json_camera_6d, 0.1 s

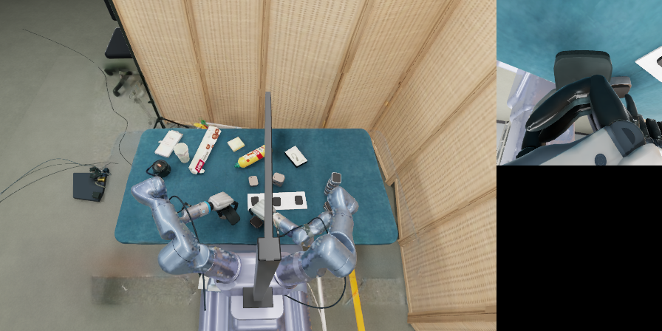R 51 262 1262, -27 73 63, -72 -59 37, 70, tips -26 87 121, -39 145 132, -35 80 77, -48 80 63, -63 77 56. L -91 232 1251, 39 80 45, 76 -56 34, 46, tips 14 95 112, 33 135 133, 34 76 83, 44 79 65, 61 78 58. Camera 1266, -1 -53 -85
{"right": {"position": [0.051, 0.262, 1.262], "rotation": [-0.638, 0.350, -0.686, -0.721, -0.585, 0.372], "gripper": 0.070, "thumb": [-0.026, 0.087, 0.121], "index": [-0.039, 0.145, 0.132], "middle": [-0.035, 0.080, 0.077], "ring": [-0.048, 0.080, 0.063], "little": [-0.063, 0.077, 0.056]}, "left": {"position": [-0.091, 0.232, 1.251], "rotation": [-0.527, -0.207, 0.824, 0.755, -0.559, 0.342], "gripper": 0.046, "thumb": [0.014, 0.095, 0.112], "index": [0.033, 0.135, 0.133], "middle": [0.034, 0.076, 0.083], "ring": [0.044, 0.079, 0.065], "little": [0.061, 0.078, 0.058]}}

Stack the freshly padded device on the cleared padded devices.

{"right": {"position": [0.042, 0.270, 1.275], "rotation": [-0.636, 0.350, -0.688, -0.722, -0.584, 0.370], "gripper": 0.076, "thumb": [-0.026, 0.087, 0.121], "index": [-0.039, 0.145, 0.132], "middle": [-0.035, 0.080, 0.077], "ring": [-0.048, 0.080, 0.063], "little": [-0.063, 0.077, 0.056]}, "left": {"position": [-0.091, 0.232, 1.251], "rotation": [-0.526, -0.208, 0.825, 0.757, -0.558, 0.341], "gripper": 0.029, "thumb": [0.014, 0.094, 0.113], "index": [0.033, 0.135, 0.133], "middle": [0.034, 0.076, 0.083], "ring": [0.044, 0.079, 0.065], "little": [0.061, 0.078, 0.058]}}
